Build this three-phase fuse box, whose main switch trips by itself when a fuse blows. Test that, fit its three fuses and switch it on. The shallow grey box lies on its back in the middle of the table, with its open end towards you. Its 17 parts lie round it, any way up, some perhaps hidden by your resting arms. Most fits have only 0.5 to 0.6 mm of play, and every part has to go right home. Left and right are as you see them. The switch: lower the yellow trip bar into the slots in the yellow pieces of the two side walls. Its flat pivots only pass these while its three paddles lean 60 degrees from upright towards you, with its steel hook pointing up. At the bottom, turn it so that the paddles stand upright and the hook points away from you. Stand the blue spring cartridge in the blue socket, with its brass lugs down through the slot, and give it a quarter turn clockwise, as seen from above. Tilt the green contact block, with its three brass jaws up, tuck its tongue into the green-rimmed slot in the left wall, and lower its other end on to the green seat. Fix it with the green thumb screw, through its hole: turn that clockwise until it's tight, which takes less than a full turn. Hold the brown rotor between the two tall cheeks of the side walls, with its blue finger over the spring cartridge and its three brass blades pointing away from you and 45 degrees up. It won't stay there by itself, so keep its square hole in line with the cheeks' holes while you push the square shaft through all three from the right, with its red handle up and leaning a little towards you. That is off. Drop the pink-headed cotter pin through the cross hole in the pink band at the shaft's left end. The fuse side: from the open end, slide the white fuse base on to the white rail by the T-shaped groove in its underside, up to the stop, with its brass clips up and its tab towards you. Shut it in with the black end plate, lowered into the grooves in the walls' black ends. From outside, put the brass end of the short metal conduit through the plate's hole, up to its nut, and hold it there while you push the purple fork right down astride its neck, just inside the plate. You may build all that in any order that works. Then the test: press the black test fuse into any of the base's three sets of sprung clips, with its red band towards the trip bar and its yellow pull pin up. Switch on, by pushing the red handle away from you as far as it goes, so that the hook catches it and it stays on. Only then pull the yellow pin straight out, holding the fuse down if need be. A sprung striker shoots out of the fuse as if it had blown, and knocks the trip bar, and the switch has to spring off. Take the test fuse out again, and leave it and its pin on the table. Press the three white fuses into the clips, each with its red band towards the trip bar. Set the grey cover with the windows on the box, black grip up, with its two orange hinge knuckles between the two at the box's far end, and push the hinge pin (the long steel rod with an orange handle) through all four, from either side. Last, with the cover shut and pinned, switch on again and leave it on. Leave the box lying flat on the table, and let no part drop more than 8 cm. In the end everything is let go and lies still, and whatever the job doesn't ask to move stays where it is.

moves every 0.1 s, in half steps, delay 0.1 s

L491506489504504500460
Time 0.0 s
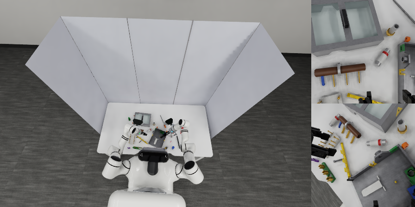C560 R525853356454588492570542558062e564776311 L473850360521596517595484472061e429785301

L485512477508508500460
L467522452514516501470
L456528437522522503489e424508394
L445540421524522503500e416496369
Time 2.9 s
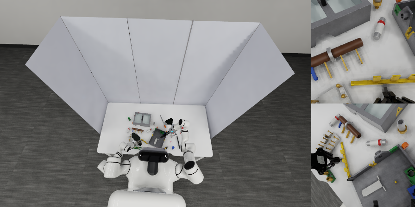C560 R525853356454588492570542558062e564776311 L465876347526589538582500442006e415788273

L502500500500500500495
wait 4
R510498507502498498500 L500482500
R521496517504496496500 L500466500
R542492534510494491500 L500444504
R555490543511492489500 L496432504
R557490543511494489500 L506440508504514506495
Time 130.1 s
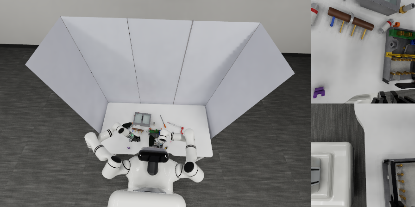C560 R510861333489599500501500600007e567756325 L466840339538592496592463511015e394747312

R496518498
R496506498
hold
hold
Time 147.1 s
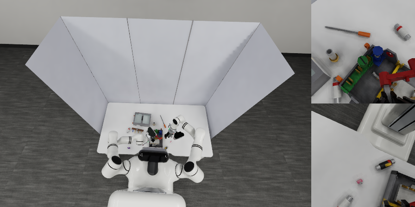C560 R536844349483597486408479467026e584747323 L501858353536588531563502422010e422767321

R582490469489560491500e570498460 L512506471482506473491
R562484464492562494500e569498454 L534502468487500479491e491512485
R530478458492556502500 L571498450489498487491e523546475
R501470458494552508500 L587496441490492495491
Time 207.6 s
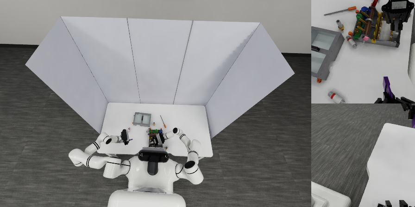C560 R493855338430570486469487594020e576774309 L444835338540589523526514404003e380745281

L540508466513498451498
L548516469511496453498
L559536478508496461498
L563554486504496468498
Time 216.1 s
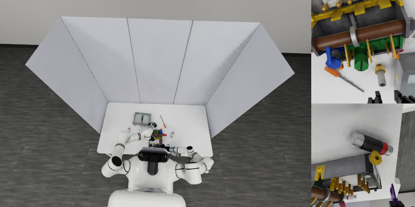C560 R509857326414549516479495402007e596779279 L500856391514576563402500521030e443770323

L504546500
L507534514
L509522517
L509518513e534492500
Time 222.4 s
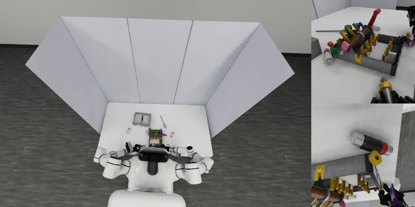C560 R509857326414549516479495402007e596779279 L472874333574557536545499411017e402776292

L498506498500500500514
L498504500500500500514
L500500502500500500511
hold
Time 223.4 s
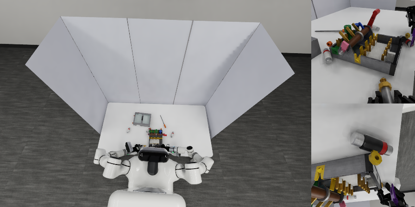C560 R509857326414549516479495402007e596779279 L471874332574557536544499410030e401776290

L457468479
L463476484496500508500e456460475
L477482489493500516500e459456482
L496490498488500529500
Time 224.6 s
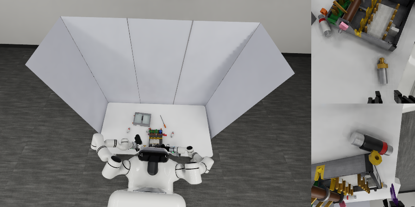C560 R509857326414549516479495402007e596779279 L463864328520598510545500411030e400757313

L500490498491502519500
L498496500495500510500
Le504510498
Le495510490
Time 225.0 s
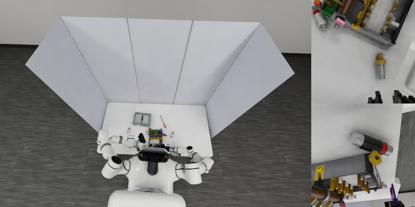C560 R509857326414549516479495402007e596779279 L463862328509600504545500410030e408757320

hold
hold
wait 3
L510508505
L521512511
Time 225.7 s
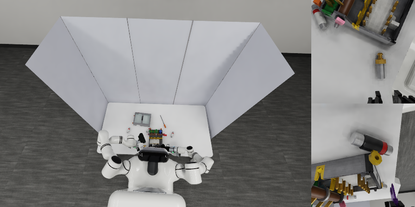C560 R509857326414549516479495402007e596779279 L463863328508600504545500411030e408758320

L537520518
L549528521
L539536514e538536496
L522542505e525538486
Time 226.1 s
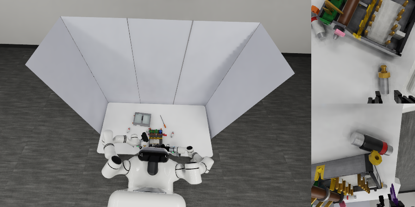C560 R509857326414549516479495402007e596779279 L470868332508600504545500411030e415762321

L506538500
L504528500
L502522498
L500516498
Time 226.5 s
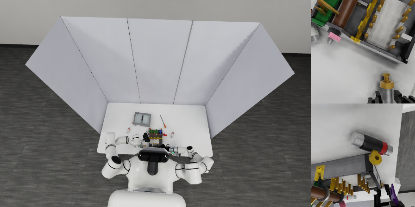C560 R509857326414549516479495402007e596779279 L472875333508600504545500411030e419768319

L500508498500498500478
L500504498500498500478e500510492
L500502498500500500487
L500500498500500500491
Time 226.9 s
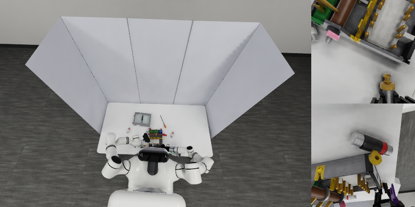C560 R509857326414549516479495402007e596779279 L472876332508600504546500411017e419769318

L500500498500500500491
L500500498500500500491
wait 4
R496496508500496494494 L500484500
R493492514501490490494 L500468500
R492484531507480484494 L500448504
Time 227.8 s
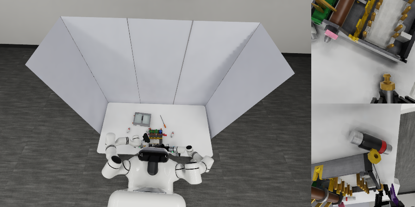C560 R508857327415551514481495402007e597778282 L472874332508600504545500411017e418768318

R492484539505474478494 L500436504
R493494543507476480494 L502446498500494496490
R494512534507480484494 L506460492498488492490
R495524514503488490494 L509490475495478484490
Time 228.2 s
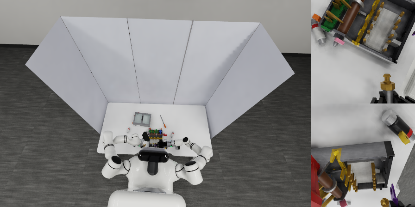C560 R506856334421562503495499400007e596772297 L472863331510599504548498412017e414764319

R492520504 L516510465495468476490
R498514498 L527522456488456469490
R498504500 L542524459484448463490
L552518467478444461490e470528432
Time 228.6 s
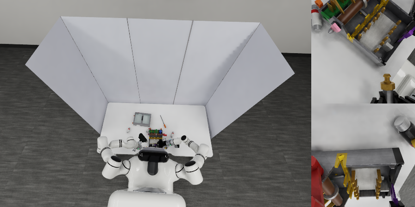C560 R506859335423564501499500400007e593772300 L477865323528596502568482429017e406769309

L560512472474444462490e482524441
L571506476472448462490
L573506474470452462490
L573506476472458466490
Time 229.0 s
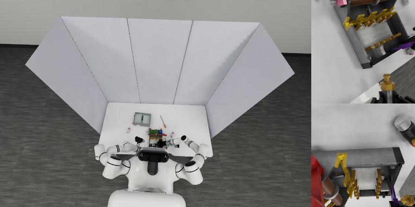C560 R506859335423564501499500400007e592772300 L491868317553585500579450465017e403775297

L569506474472464472490
L559508482477474479490e526520494
L548512499481480483490e528518504
L528516528489488491490
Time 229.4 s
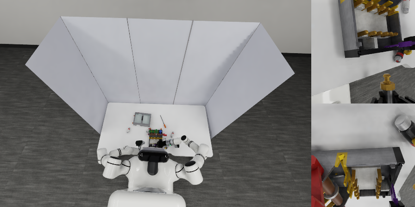C560 R506859335423564501499500400007e592772300 L504870312568573499573432493017e407780292

L515518545492492494490
L507512546
L506508530
L503504516
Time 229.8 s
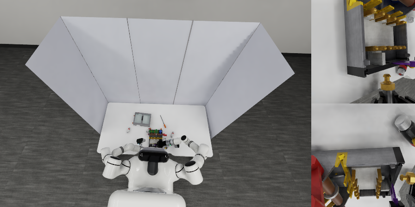C560 R506859335423564501499500400007e592772300 L506873319571571499571429499017e413783294

L502500508
hold
hold
L500500504
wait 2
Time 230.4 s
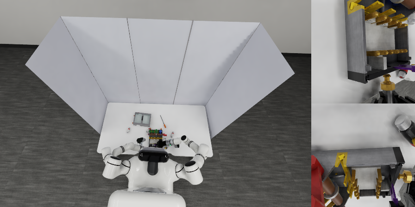C560 R506859335423564501499500400007e592772300 L507874320571571499571429499017e414783294

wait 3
L490492493
L479486485502498500490
L468486476
L464484472502496502490
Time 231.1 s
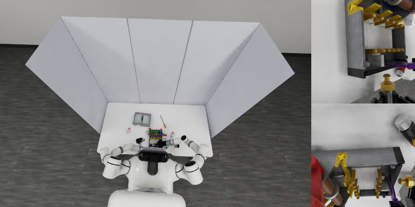C560 R506859335423564501499500400007e592772300 L504871319571570500570429499017e411782293

L477498485504494502490
L492516494506496502490
L517518511504496500490
L533516518502496500490
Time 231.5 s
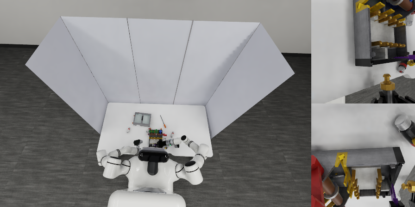C560 R506859335423564501499500400007e592772300 L501872317571571505571429500017e407781289

L533508522
L523504517
L511502509
L504500504
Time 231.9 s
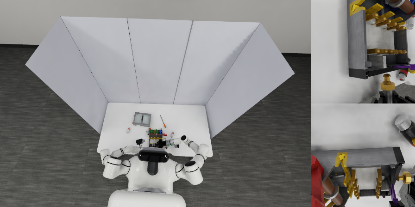C560 R506859335423564501499500400007e592772300 L507873321571570507571429500017e412783291

hold
hold
L498502504
L498502508502498500490
L501500514
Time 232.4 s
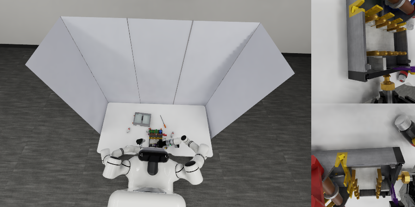C560 R506859335423564501499500400007e592772300 L507874322570571507571429500017e413783292

L501500512
L501500512
L501500512
L499500516
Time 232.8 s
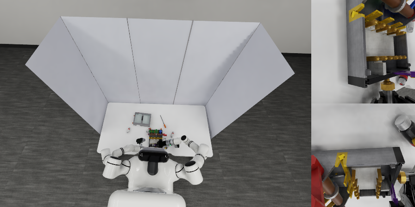C560 R506859335423564501499500400007e592772300 L507874323571570507571429500017e413784292

L497500518
L497498520
L497498524
L497498524
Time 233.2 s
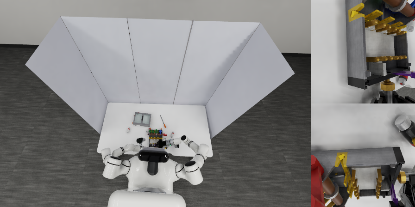C560 R506859335423564501499500400007e592772300 L507874323571570505571429500017e414784293

L497498522
L498500508
hold
hold
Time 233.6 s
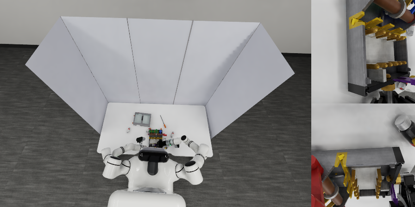C560 R506859335423564501499500400007e592772300 L507873326571570507571429500017e414784293

hold
hold
hold
L500500500498500500490
L500500498496502500490
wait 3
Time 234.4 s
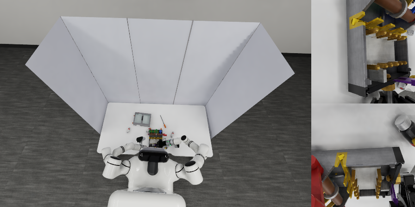C560 R506859335423564501499500400007e592772300 L507874326571571506571429500017e414783294

L500502498
L500502500
L502500500
L500500498
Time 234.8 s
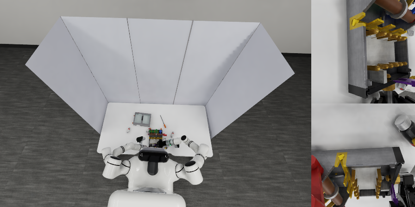C560 R506859335423564501499500400007e592772300 L507874326571570506571429501017e415783294

L500498500
L500500500
hold
L500502502
L500500504
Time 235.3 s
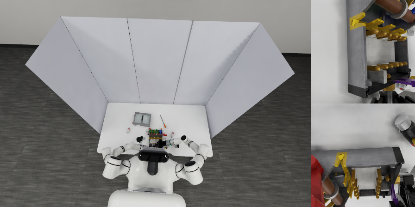C560 R506859335423564501499500400007e592772300 L507874326571571506571429501017e415783294

hold
hold
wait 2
R500504500
R500508502
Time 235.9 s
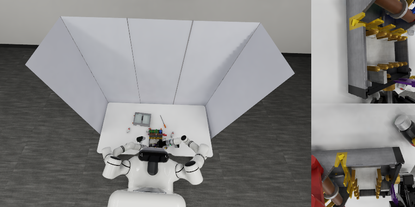C560 R506859335423564501499500400007e592772300 L507874326571571505571429500017e415783295

R500510502
R498512500
R498512498
R498512498
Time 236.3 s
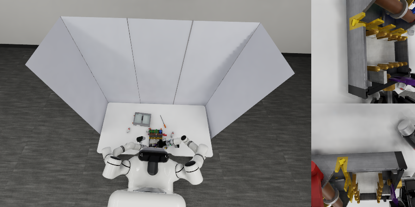C560 R506862335423564501499500400007e590774300 L507874326571571505571429500017e415783295

R498512500
R498510498
R498510500
R500510500
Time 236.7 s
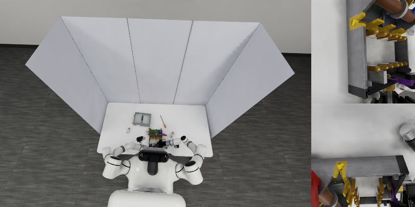C560 R506864335423564501499500400007e588775300 L507874326571571505571429500017e415783295

R500510500
R500508500
R500508500
R500508500
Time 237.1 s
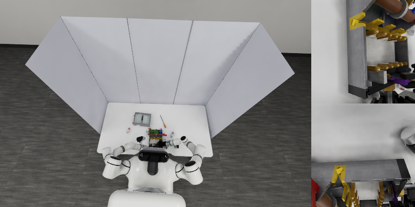C560 R506866335423564501499500400007e587776300 L507874326571571505571429501017e415783295

R500504500
hold
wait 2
R500500500500500500514
R500500500500500500508
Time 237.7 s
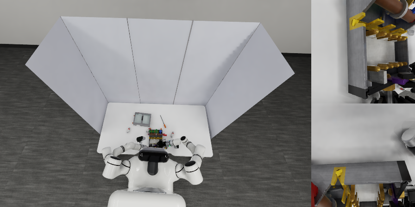C560 R506867335423564501499500400008e586777300 L507874326571571505571429501017e415783295

R500500500500500500505
hold
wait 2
R508494502
R516488501
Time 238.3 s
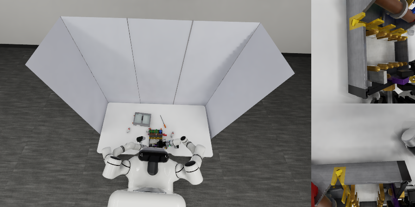C560 R506866335423564501499500400015e587777300 L507874326571571505571429501017e415783295

R530482500
R536480500
R532486500
R524490499
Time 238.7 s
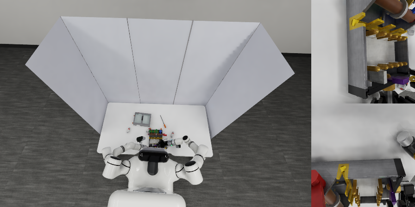C560 R510862335423563501499500400015e591774299 L507874326571571505571429501017e415783295

R512494497 L500500502500500500514
R508500500 L500500502500500500508
R504502500 L500500496500502500505
R504502500 L501502486
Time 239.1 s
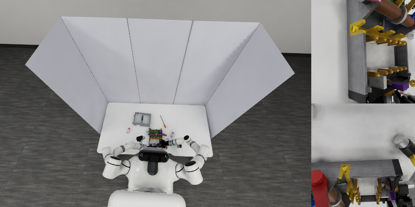C560 R512861335423564501499500400015e593773299 L507873328571570507571429501026e415783295

L501502490
L500502492
R514492499 L492492494
R524482499 L482482495
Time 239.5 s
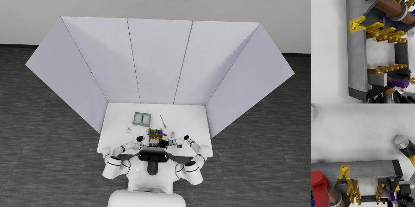C560 R512861335423564501499500400015e594772299 L507873327571570505571429500026e414783295

R530484496504496494518 L468470498
R530488496507492490518 L458462497
R518504493515482477512 L462464498500504500500
R506518492518474467500 L470470500498508500500
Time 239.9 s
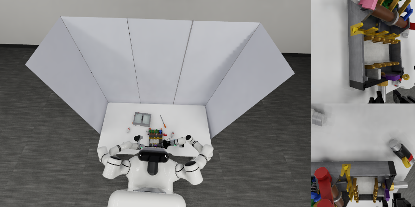C560 R517859333427568499504503400032e598767300 L500867326571570505570429500026e407779295

R508510492524460459500 L480466507496514500500
R522504493527450450500 L485464511496520500500
R528492498525444450500 L481460511496520498500
R528486502521442455500e434446566 L472458508496518498500
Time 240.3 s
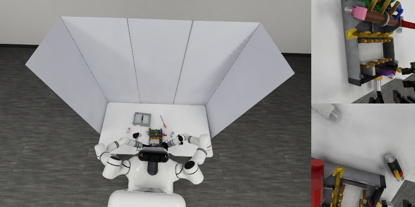C560 R522862328455589491534508406033e593754315 L496860326571570494570429494026e404774299

R522488501514450463500e448484533 L478466507498512500500
R523498485506460468500 L486478507498508500500
R511498487503472478500 L494488502
R504496494501480486500e478516503 L498496504
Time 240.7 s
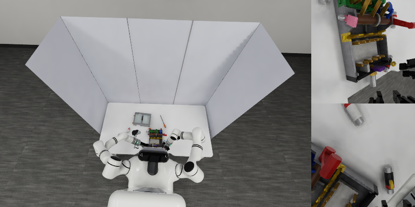C560 R527861327483598489562502422033e582747324 L492854327571570487569428490026e403770303

R504500496502490494500e498520494
R504504492
R500502496
hold
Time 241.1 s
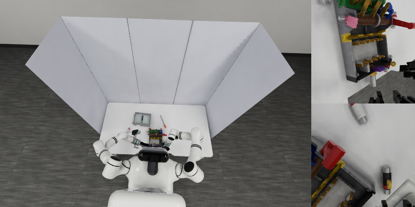C560 R528861326488599488568500426033e580748325 L492854327571570487569428490026e403770304

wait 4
R509510510
R519518521
R527532522
R525542521e514554471
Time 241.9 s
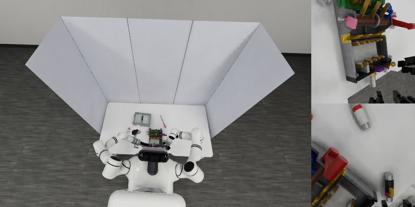C560 R531863329488599489568500427033e581750324 L492854328571570487569428490026e403770304

R512542505e508562469
R507544486
R495534486
R494526492
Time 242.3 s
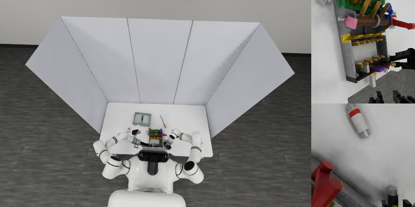C560 R533871331488599489568500426033e581759319 L492854328571570487569428490026e403770304

R496520492e495528484
R498516494e497528484
R500516492
R500512494
